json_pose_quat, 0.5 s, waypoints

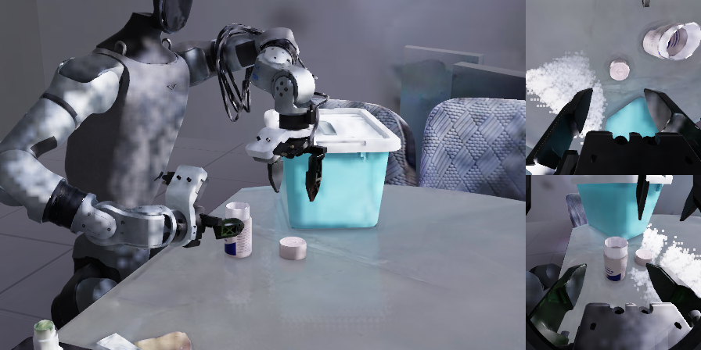R 180 -77 77, 20 95 -24, 98 -21 -2, 81. L 281 1 119, 1 0 -100, -93 35 0, 69. Camera 612 -935 451, -36 88 -30, 92 38 0
{"right": {"position": [0.180, -0.077, 0.077], "rotation": [0.394, -0.615, -0.490, -0.475], "gripper": 0.081}, "left": {"position": [0.281, 0.001, 0.119], "rotation": [0.002, -0.568, 0.823, -0.001], "gripper": 0.069}}

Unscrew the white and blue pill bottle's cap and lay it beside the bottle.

{"done": true}
